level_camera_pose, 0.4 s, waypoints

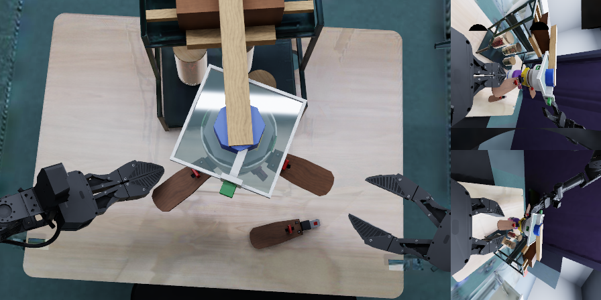R 213 857 95, -75 46 47, 43 -21 88, 56. L -118 928 148, 81 45 38, 42 1 -91, 0. Camera 1206, 0 98 20, 100 0 0
R553714274425546547543479588056 L470732287581545538542501409000

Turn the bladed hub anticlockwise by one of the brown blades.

R553714274424545547542479588056 L475732280582545536540500409000
